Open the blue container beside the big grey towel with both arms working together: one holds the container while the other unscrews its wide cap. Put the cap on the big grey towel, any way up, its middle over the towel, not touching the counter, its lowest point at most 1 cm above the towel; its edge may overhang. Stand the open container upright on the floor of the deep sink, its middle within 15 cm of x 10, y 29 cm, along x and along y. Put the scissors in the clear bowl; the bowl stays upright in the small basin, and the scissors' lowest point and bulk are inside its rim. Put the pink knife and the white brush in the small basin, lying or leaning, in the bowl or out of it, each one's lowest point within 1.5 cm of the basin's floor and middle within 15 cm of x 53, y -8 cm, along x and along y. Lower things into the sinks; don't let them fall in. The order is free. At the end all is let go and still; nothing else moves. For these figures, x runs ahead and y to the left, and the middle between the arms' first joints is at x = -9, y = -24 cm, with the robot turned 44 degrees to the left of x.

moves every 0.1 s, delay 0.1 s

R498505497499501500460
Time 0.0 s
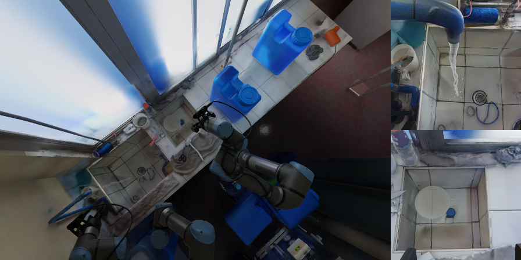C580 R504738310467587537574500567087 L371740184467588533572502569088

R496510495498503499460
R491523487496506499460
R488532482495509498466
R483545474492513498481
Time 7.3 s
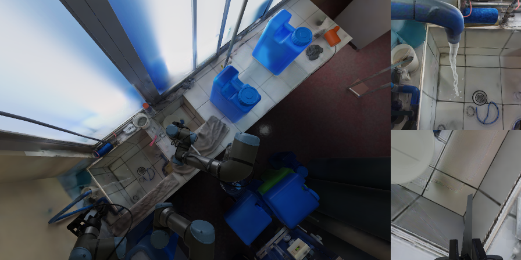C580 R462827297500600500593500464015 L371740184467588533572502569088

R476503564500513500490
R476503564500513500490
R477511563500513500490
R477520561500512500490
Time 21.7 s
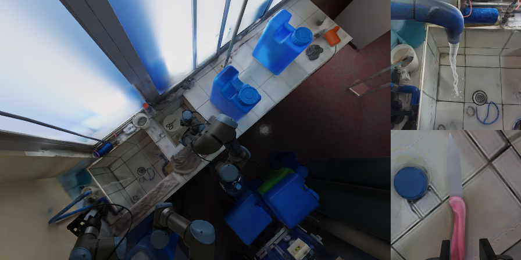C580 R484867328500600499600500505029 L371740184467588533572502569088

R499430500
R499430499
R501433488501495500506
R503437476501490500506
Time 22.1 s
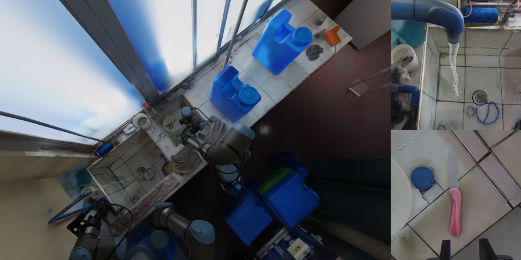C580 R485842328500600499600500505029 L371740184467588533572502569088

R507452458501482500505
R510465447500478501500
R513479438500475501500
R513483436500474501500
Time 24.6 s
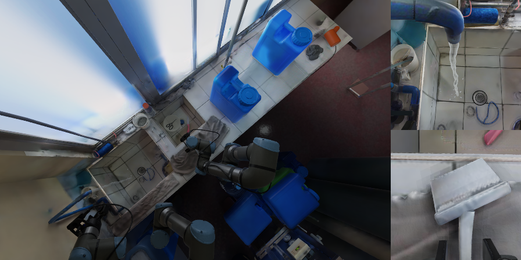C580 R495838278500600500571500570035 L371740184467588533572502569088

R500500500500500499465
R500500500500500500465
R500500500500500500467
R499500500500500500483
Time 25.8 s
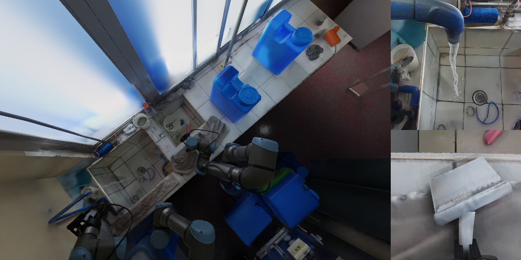C580 R495839278500600500571500570008 L371740184467588533572502569088

R500493500
R500486500
R499470500
R499460500
R499463500
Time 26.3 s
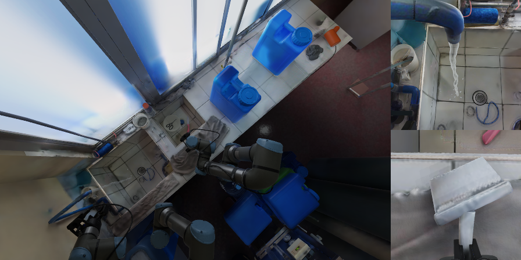C580 R496832278500600500571500570008 L371740184467588533572502569088

R499474500
R499489500
R499494500
hold
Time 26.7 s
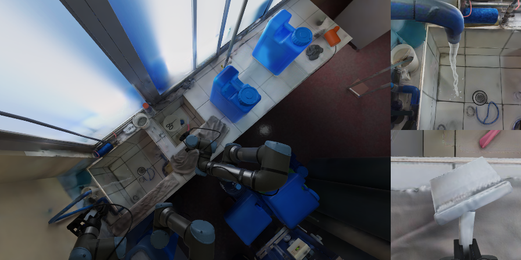C580 R495824278500600500571500570008 L371740184467588533572502569088

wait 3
R498500506500504500493
R497501512500507500493
R493502528500517500493
R490504539500524500493
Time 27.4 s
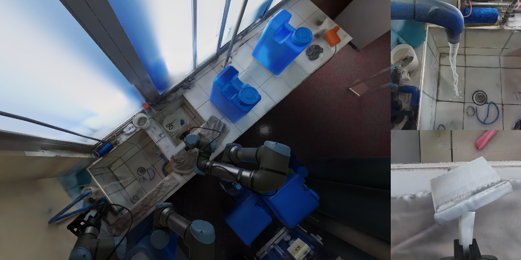C580 R495824280500600500575500566008 L371740184467588533572502569088

R485505556500535500493
R483506564500540500493
R482508572500545500493
R483510572500545500493
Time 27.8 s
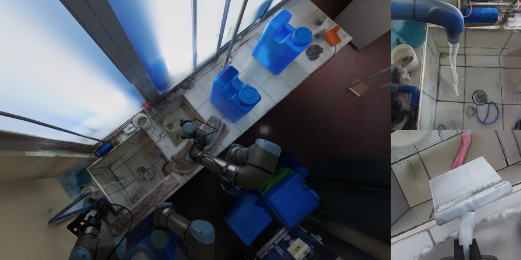C580 R489826300500600500596500528007 L371740184467588533572502569088

R484525566500542500493
R485537560500537500493
R491558540500525500493
R495566525500515500493
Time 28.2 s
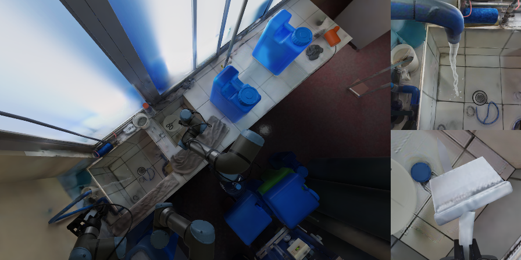C580 R483835323500600500598500478007 L371740184467588533572502569088

R499575508500505500493
R500575503
R501577499
R502577499
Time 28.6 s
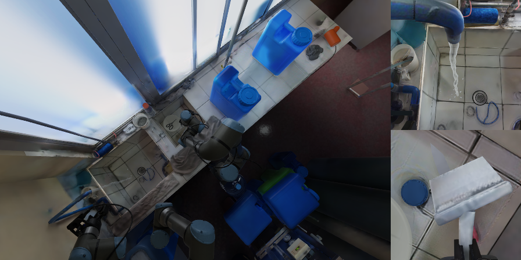C580 R482861327500600500595500470007 L371740184467588533572502569088

R501566500
R501556500
R500536501
R501526500
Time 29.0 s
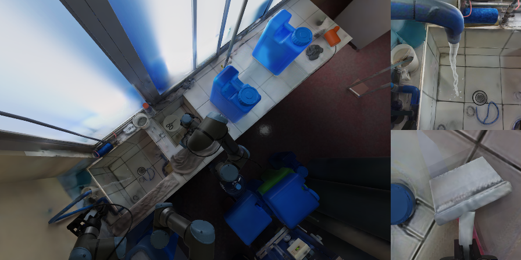C580 R482884327500600500595500470007 L371740184467588533572502569088

R500510500
R500505500
R501501500499500500522
R501501500499500500522
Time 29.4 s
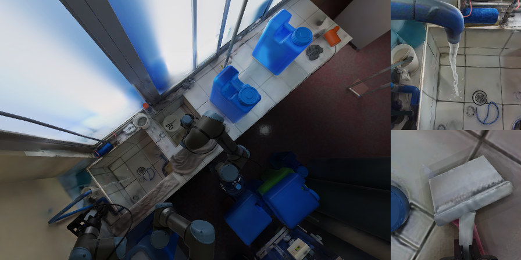C580 R482888327500600500595500470007 L371740184467588533572502569088

R501501500500500500522
R500501500500500500510
hold
hold
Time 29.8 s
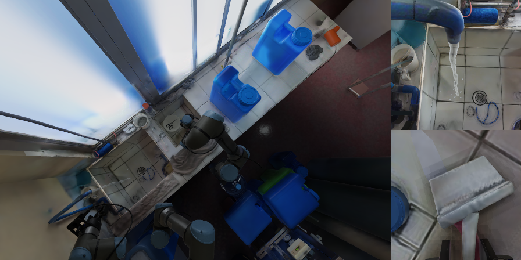C580 R482888327500600500595500470030 L371740184467588533572502569088

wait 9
R500493500
R500487500
R500462500
R500443500
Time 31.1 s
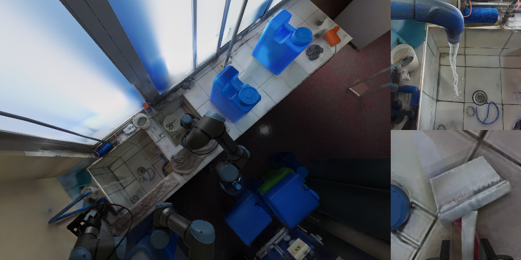C580 R482886327500600499595500470030 L371740184467588533572502569088

R500426500
R500426500
R500425500
R500425500
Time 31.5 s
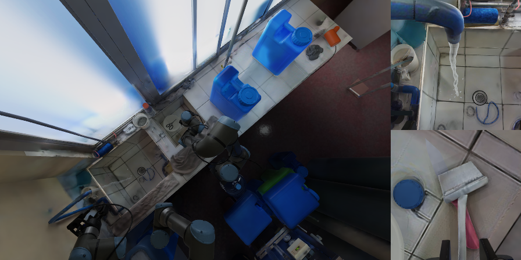C580 R482861327500600499595500470029 L371740184467588533572502569088

R502424502
R505424503501498500500
R513427507501495500528
R519428510501492500528
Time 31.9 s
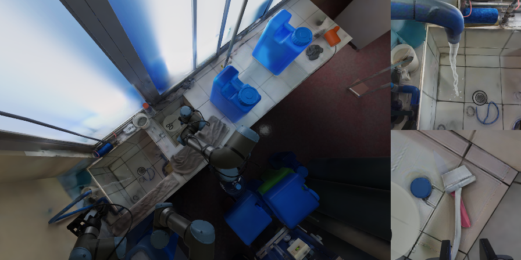C580 R484834327500600500596500471030 L371740184467588533572502569088

R528432514500489500526
R533434516500487500513
R538437518500486500500
R538438518500486501500
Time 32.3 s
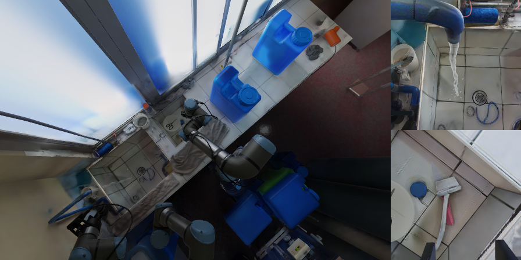C580 R494810333501600500599499485057 L371740184467588533572502569088

R538438518500485501500
R538438517500485500500
R538438518501485500500
R538438518501485500500
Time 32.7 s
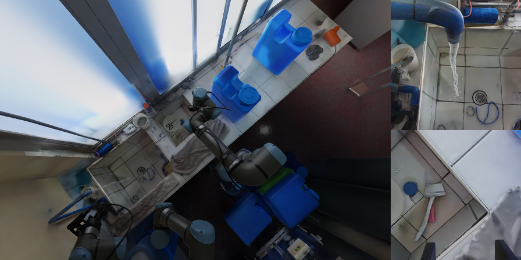C580 R507788339500600499600500503057 L371740184467588533572502569088

R539438518500485500500
R539438518500485500500
R539438518500486500500
R539440518500485500500
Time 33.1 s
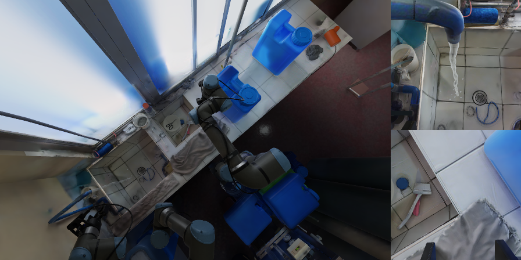C580 R521766346500600500598500522057 L371740184467588533572502569088

R542442519500485500500
R544444520500484500500
R548449523500483500500
R551452524500482500500
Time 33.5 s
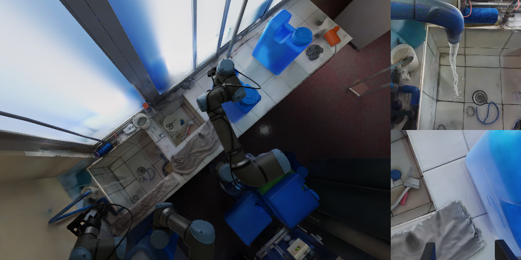C580 R536745354500600500591500541057 L371740184467588533572502569088

R557462526500481500500
R559467527500481500500
R556480526500482500500
R550486523500485500500
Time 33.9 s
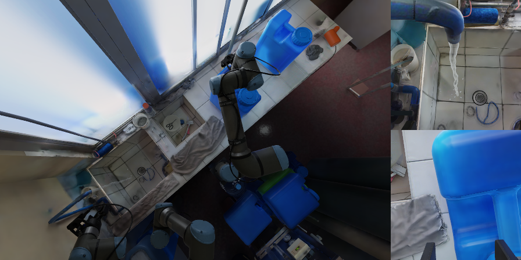C580 R556731364500600500579500561057 L371740184467588533572502569088

R536495516500489500500
R524497511500493499500
R510500504500497499500
R504499502
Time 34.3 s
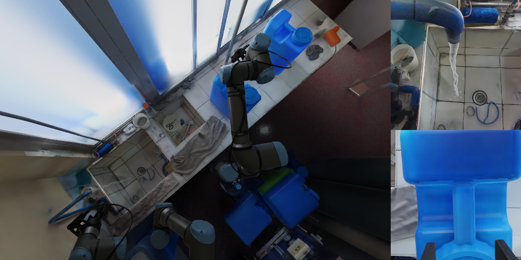C580 R568729369500600500571500571057 L371740184467588533572502569088

hold
hold
hold
hold
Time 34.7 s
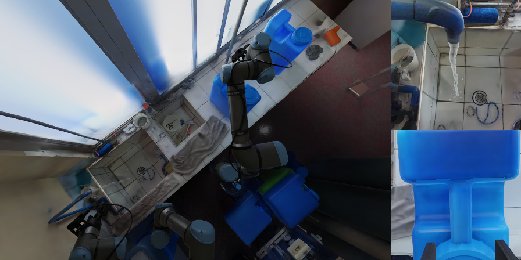C580 R569728370500600500570500571057 L371740184467588533572502569088

R500506499 L503500505501502500500
R500511500 L507501511502503500500
R500526500 L517502526504508499500
R500535500 L524503537506511498500
R501545499 L534503552509516498500
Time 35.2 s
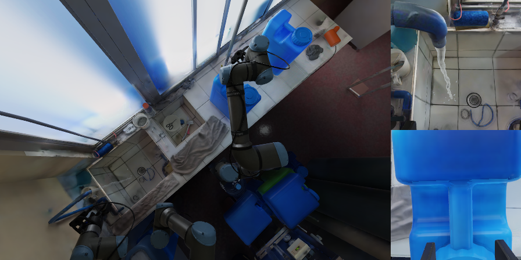C580 R569735370500600499570500571057 L374740190469587538576499565088

R501544500 L538505560511518498500
R501539500 L542505566511519498500
R500533500 L542505566511519497500
R500524500 L543505566511520497500
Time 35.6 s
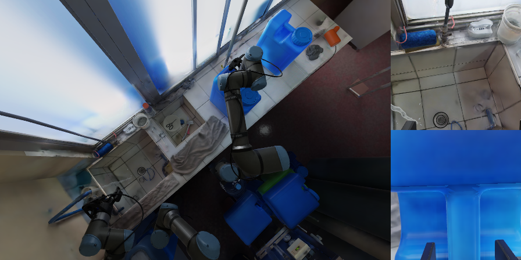C580 R569750370500600499570500571057 L387742211481582554589490545088

R500518499 L543505566511520497500
R500508499 L544505566511520498500
R500503499 L544505566511520498500
R500499500501501500460 L543505566512520497500
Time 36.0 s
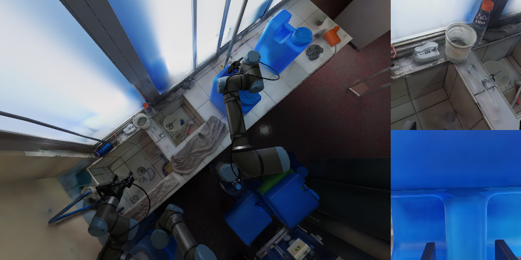C580 R569756370500600499570500571057 L403743236499573568597483520088

R500499500501501500460 L543505566511520497500
R500499500500500500460 L543505565511519497500
R500500500500500500461 L544504565511520498500
R500494500500500501467 L543503565511520497500
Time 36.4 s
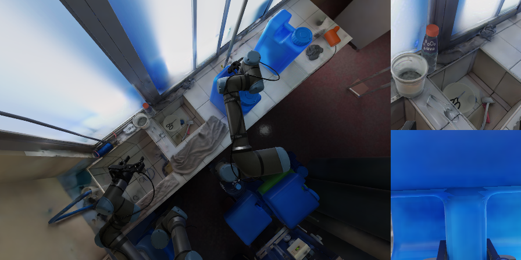C580 R569756370501600500571500571033 L418745260519563575598479493088

R500488500500500501467 L543504565511520498500
R494475503500504500467 L543504565511519498500
R488469507500509500490 L544505565512520498500
R471476515500522500490 L543504565511520497500
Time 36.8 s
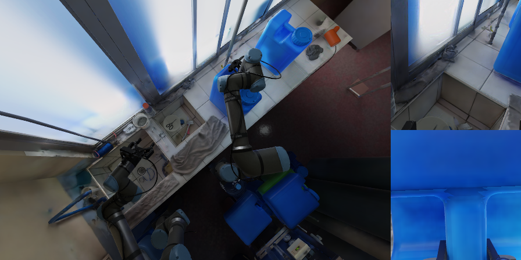C580 R568751370500600500573500569033 L433746283539551576592480466088

R458489520500531500490 L543504565511520497500
R448499524500537500490 L543504565511520498500
R448499525500537500490 L544504564512520498500
R449500524500537500490 L543505564511520498500
